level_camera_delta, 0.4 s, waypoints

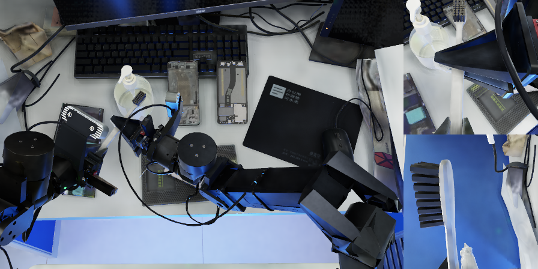R -148 677 313, -85 3 53, 2 100 -2, 7. L -175 671 256, 40 65 65, 85 0 -52, 10. Camera 866, 1 92 39, 100 -1 0

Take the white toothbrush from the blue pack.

R499501499500499500493 L500502499498500498536
